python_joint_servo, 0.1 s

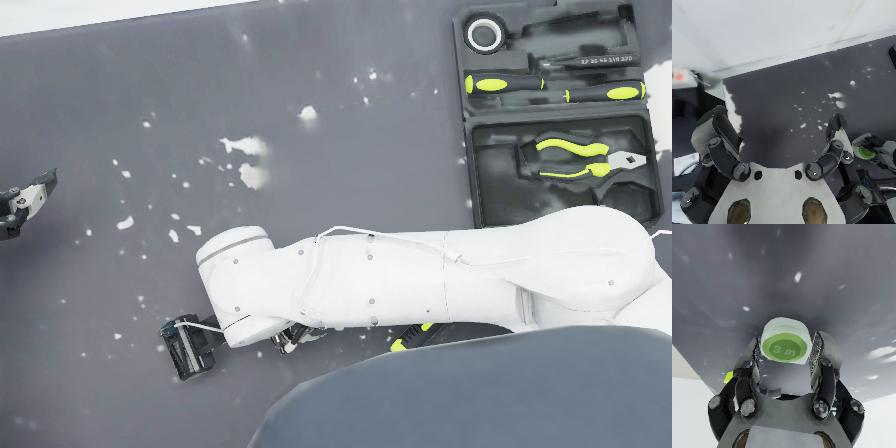R joints -28 -94 -9 -69 -40 -22 75, 287 90 22, 0 0 -100, 97 26 0, 69. L joints 89 -76 -111 -117 58 -26 -63, 453 336 242, 77 -24 -59, -28 -96 2, 120. Camera 187 26 1065, 18 -3 -98, -17 -99 0
right.servo_j([-0.485, -1.639, -0.159, -1.200, -0.699, -0.384, 1.302])
right.gripper.move(0.069)
left.servo_j([1.547, -1.324, -1.933, -2.041, 1.006, -0.450, -1.107])
left.gripper.move(0.120)

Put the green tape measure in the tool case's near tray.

right.servo_j([-0.480, -1.638, -0.161, -1.203, -0.695, -0.381, 1.301])
right.gripper.move(0.028)
